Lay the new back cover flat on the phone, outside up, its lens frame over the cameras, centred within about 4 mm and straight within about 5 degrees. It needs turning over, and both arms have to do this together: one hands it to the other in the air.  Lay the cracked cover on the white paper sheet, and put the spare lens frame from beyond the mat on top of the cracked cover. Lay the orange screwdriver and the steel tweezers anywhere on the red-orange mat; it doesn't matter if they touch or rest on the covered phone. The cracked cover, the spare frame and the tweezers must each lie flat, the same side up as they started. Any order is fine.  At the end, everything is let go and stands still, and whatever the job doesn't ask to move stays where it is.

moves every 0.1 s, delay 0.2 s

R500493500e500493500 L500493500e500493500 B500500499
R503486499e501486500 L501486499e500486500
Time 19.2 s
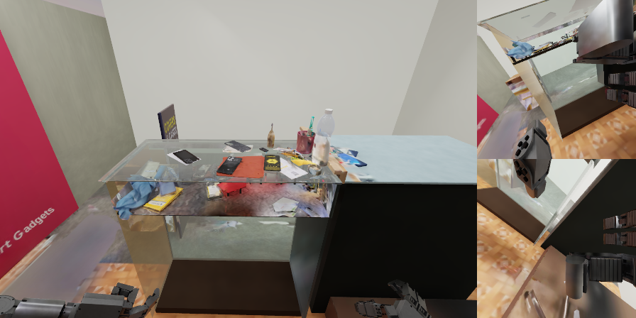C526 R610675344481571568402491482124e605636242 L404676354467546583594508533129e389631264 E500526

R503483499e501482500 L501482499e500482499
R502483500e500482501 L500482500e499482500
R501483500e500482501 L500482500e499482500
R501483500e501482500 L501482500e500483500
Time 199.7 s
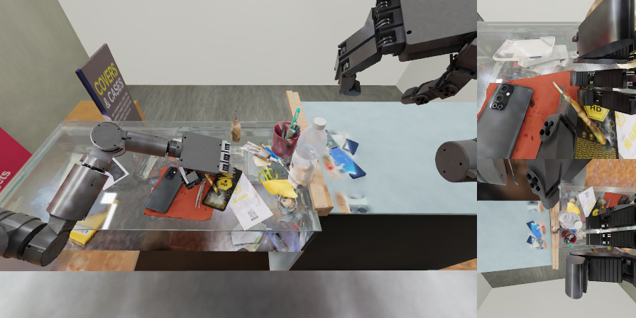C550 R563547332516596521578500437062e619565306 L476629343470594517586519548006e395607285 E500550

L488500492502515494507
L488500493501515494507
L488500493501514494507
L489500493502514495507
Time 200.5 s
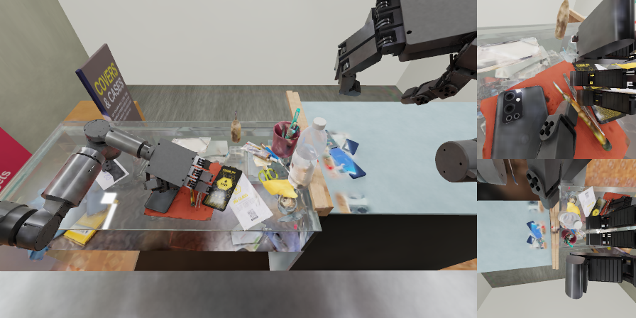C550 R563547332516596521578500437062e619565306 L465630337500595532600499503006e391601290 E500550

L497506499500503499507
L499506500500501500507
L500505500500500500507
L500504500500500500507
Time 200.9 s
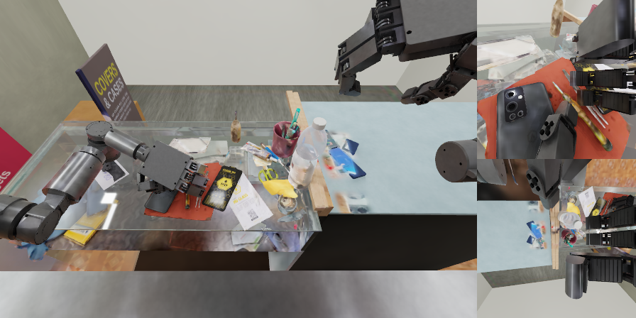C550 R563547332516596521578500437062e619565306 L463632336505595532600496495006e392599292 E500550

L500503500500500500507
L500502500500500500507
L500501500500500500507
L500501500500500500507
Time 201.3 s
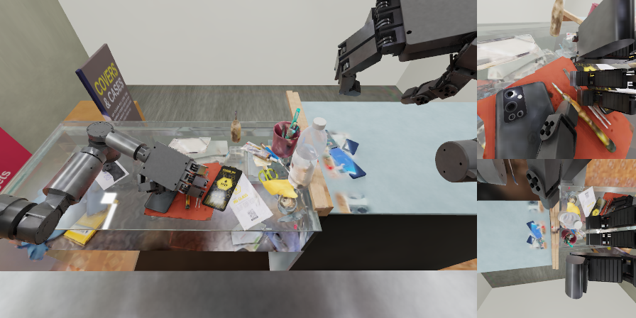C550 R563547332516596521578500437062e619565306 L463633336505594533600496495006e392598292 E500550

L500501500500500500507
L500500500500500500508
L500500501500500500508
L500500500500500500507
L500500500500500500507
L500500500500500500507
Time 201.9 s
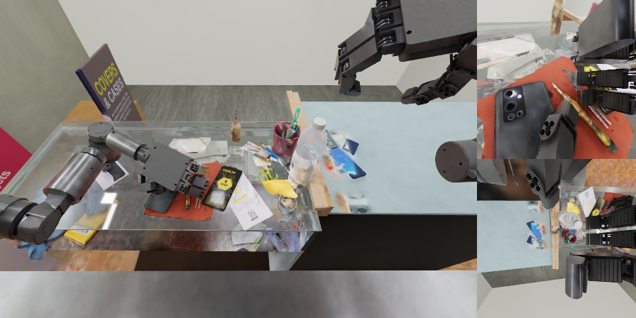C550 R563547332516596521578500437062e619565306 L463633336506594533600496495008e392599292 E500550

L500500500500500500506
L500499500500500500508
L500498500500500500506
L500497500500500500508
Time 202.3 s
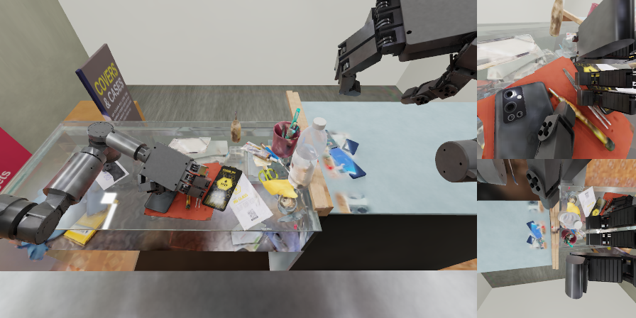C550 R563547332516596521578500437062e619565306 L463633336506594533600496494016e392599292 E500550

L500495500500500500507
L500489500500500500506
L500484500
L504480498501497501510
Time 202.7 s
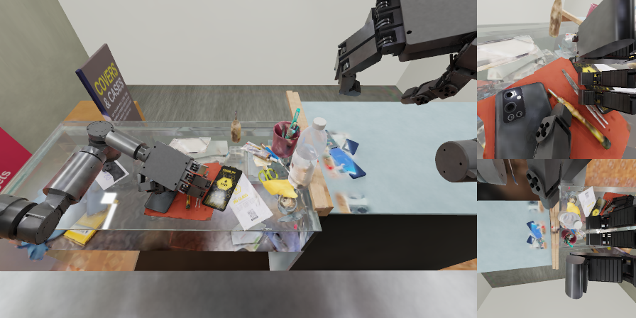C550 R563547332516596521578500437062e619565306 L463631336505594532600496494026e392599292 E500550

L509478496502494502509
L519481492505489502526
L527485487507484504523
L534490482508480505539
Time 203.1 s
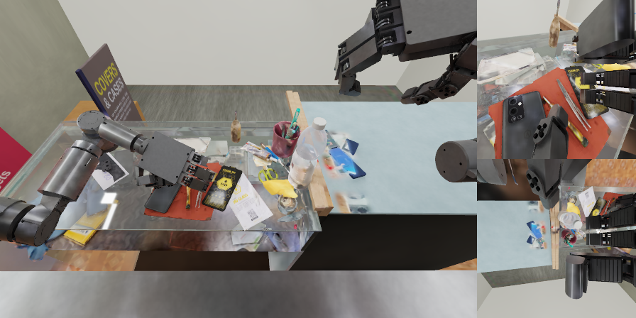C550 R563547332516596521578500437062e619565306 L467621335501594535600498501042e391601290 E500550

L540492481509477506532
L537497483509478506536
L533499485509481505526
L523504489506486504520e525513484
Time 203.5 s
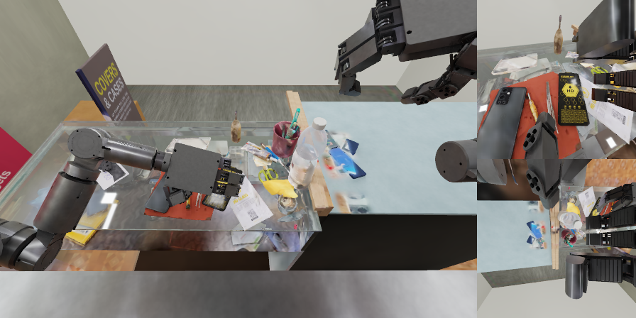C550 R563547332516596521578500437062e619565306 L481617327480588542594506533094e392610281 E500550

L516506494504491502512e521511484
L508508497502496501505
L502508499
L500504499
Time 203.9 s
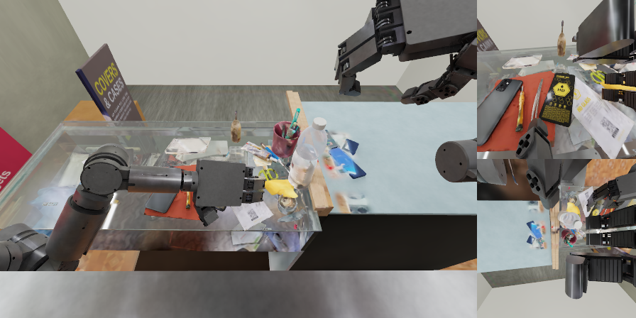C550 R563547332516596521578500437062e619565306 L490619323467584544586507551121e401615275 E500550

L500501499
hold
hold
L500503500499499500500
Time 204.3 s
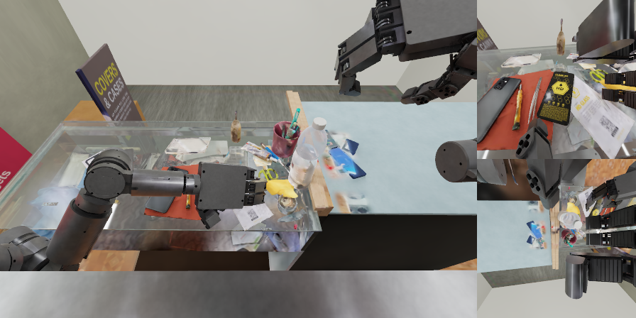C550 R563547332516596521578500437062e619565306 L491620323467584544586507551121e401615274 E500550

L499505500
L499508500499499501500
L499510500499499502500
L499511501
L499511501
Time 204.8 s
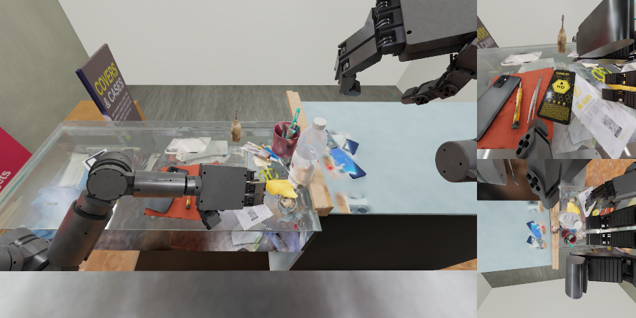C550 R563547332516596521578500437062e619565306 L490623323466584543585508552121e401616273 E500550

L499508500500500499500
L499506500501501498500
L500504500
L500503499
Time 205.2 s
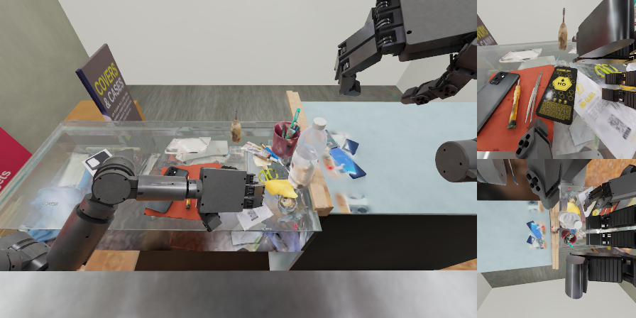C550 R563547332516596521578500437062e619565306 L490626323466583543585508552121e400617271 E500550

L501502501
L501501502
L503500503
L505500505
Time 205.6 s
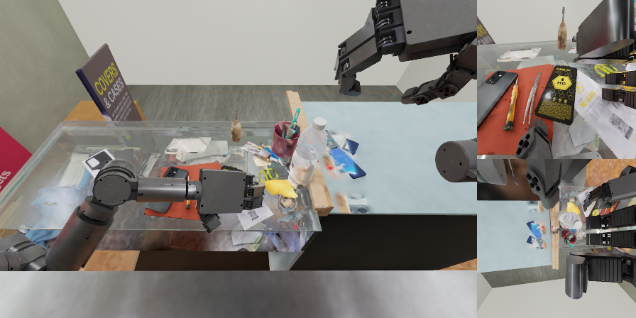C550 R563547332516596521578500437062e619565306 L490627324467584544586507551121e399618270 E500550

L506500507
L507500508
L506501506
L505501505
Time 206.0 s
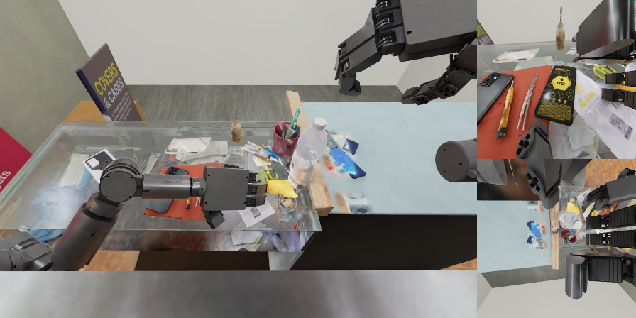C550 R563547332516596521578500437062e619565306 L493627326467584544586507551121e401617271 E500550

L504500504
L503500503
hold
hold
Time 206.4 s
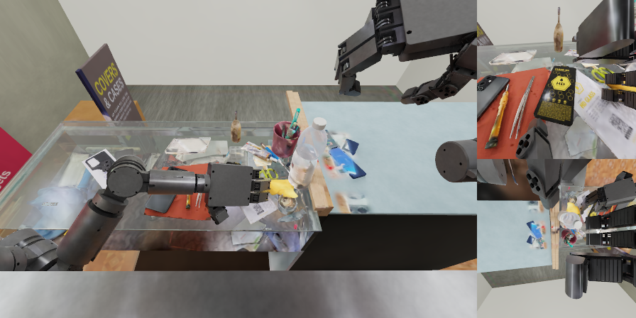C550 R563547332516596521578500437062e619565306 L495627328467584544586507551121e403616272 E500550

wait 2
L499497500
L499494500
L500489501498500499500
L500485502497500498500
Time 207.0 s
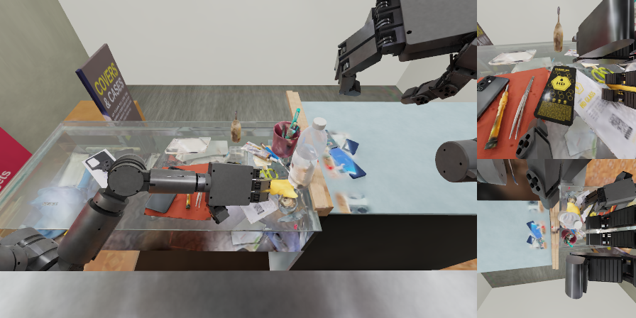C550 R563547332516596521578500437062e619565306 L495627328467584543586507551121e404616273 E500550

L499486507493499497500
L499488510488498495500
L499493514483497493500
L499498517479497492500
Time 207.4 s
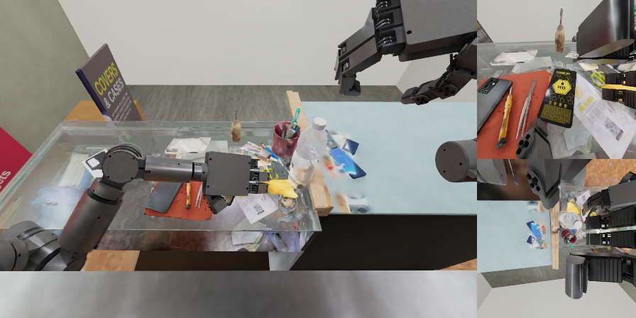C550 R563547332516596521578500437062e619565306 L494622330469589535585509552121e405613277 E500550

L499498518478496491500
L499499518477496491500
L499499518477496491500
L499498517477496491500
